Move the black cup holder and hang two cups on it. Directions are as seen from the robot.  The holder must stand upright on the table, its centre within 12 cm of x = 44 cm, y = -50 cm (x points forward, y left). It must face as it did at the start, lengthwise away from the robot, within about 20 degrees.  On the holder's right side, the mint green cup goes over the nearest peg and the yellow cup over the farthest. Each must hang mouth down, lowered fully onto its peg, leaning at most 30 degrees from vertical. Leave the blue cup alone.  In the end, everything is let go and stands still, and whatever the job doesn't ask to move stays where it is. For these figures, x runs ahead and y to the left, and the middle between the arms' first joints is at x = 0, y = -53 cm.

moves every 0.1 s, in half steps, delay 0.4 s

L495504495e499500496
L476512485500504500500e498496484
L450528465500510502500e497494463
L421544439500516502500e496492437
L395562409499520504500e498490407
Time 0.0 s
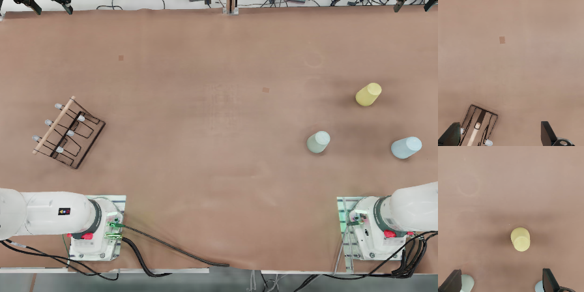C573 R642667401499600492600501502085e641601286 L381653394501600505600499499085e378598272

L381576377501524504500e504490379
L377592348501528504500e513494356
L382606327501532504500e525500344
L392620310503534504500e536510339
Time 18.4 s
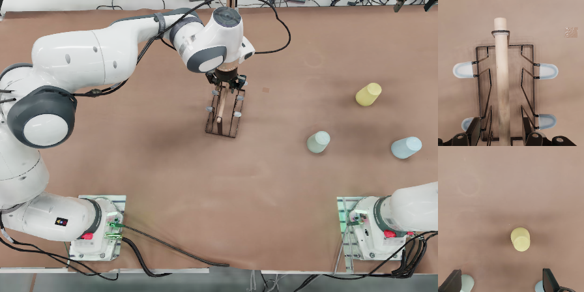C573 R642667401499600492600501502085e641601286 L502719369499600500597501476046e404619307

L412486482
L412488480
L403484483
L423486484
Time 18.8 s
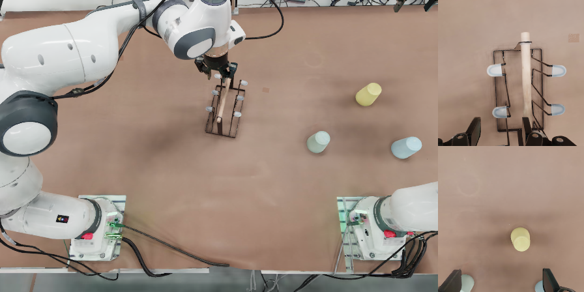C573 R642667401499600492600501502085e641601286 L492707373499600501597501476046e400613301

L417480487
L415476485
L407472486
L423478486503496496500
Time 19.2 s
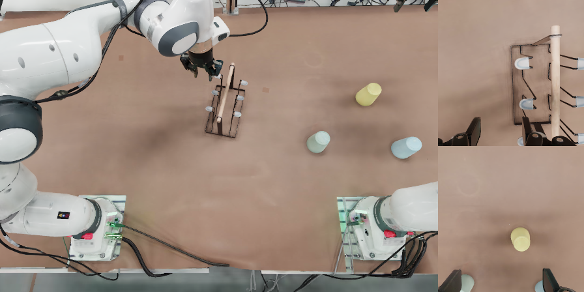C573 R642667401499600492600501502085e641601286 L481705373498600499597502476046e395609296

L411458486503496496500
L401438487503496496500
L401426485
L403420483
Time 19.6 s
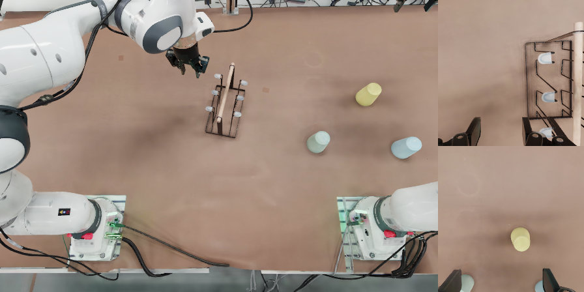C573 R642667401499600492600501502085e641601286 L470701374498600498597501475046e391605290

L432444479
L459472476
L479496477
L487510480
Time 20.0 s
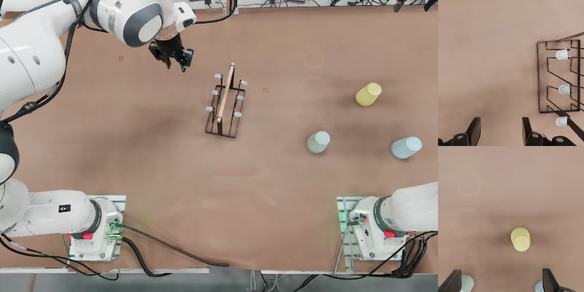C573 R642667401499600492600501502085e641601286 L459693375500600499597500475046e389601282

L488512486
L489506494
L494500501
L500496502
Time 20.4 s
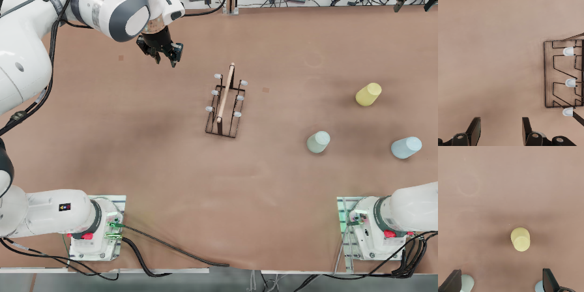C573 R642667401499600492600501502085e641601286 L453686374499600500597501476046e389599275

L502494502
L504496501
L504498501
hold
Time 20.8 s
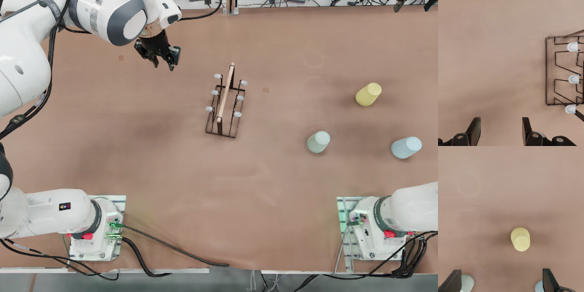C573 R642667401499600492600501502085e641601286 L452688373500600499597500477046e389599273

L504502501
L504502501
L504502501
L504502501
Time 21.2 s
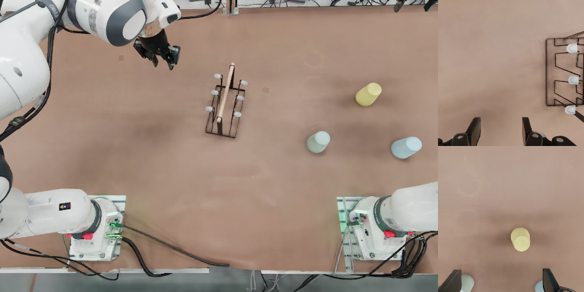C573 R642667401499600492600501502085e641601286 L452687373500600500597500477046e389598272

L504502501
L504502501
L504502501
L504502501
L504502501
L504502501
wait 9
R496502497e498500498
R483510492500496500500e497496492
R464524483500490500500e493492479
R437542469502482500500e489488464
R415558454504476501500e485482446
R400570432504470501500e484476425
R391580407506466501500e488474408
